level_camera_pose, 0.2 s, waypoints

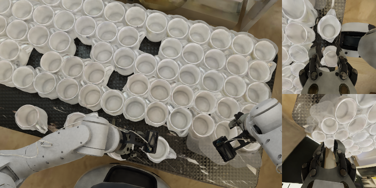R 319 938 67, 0 100 0, -53 0 85, 30. L -10 1006 14, 50 86 -9, -15 -1 -99, 45. Camera 1144, 0 98 19, 100 0 0
R580735267500600500447500585030 L498751253550586491485499401045

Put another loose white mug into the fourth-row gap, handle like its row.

R580734267499600501447499585031 L506753248546588487474499403044
